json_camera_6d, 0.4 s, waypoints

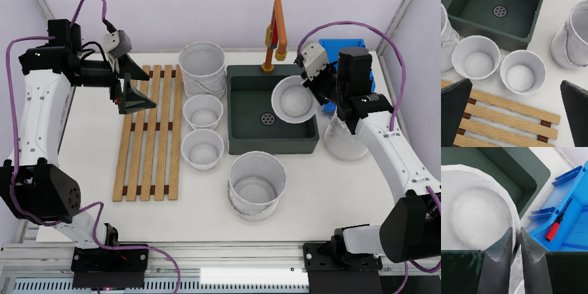R 242 -168 883, -33 -46 82, 72 -69 -10, 7. L -169 -136 789, 92 -4 39, 27 78 -56, 87. Camera 943, -1 -48 -88
{"right": {"position": [0.242, -0.168, 0.883], "rotation": [-0.613, -0.559, -0.558, 0.718, -0.689, -0.099], "gripper": 0.007}, "left": {"position": [-0.169, -0.136, 0.789], "rotation": [0.280, -0.621, -0.732, 0.274, 0.783, -0.559], "gripper": 0.087}}

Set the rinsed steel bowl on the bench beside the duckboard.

{"right": {"position": [0.227, -0.180, 0.875], "rotation": [-0.801, -0.216, -0.558, 0.506, -0.742, -0.439], "gripper": 0.000}, "left": {"position": [-0.167, -0.138, 0.791], "rotation": [0.284, -0.608, -0.742, 0.277, 0.793, -0.543], "gripper": 0.087}}
